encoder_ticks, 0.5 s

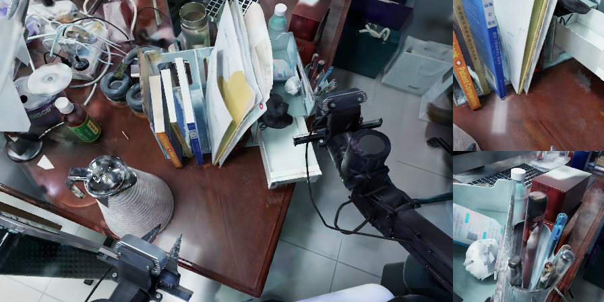R joints 9 77 45 21 14 -2, 442 -264 211, 97 -7 -23, -5 -100 9, 20. L joints -44 46 29 0 -8 0, 253 96 201, 76 -56 -32, -59 -80 -2, 41. Camera 151 8 779, 38 -8 -92, -22 -97 0
2149,2928,2564,2285,2204,2020,20,1547,2577,2380,2047,1961,2048,41

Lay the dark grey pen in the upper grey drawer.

2131,3013,2613,2325,2185,2020,19,1547,2577,2380,2047,1961,2048,42
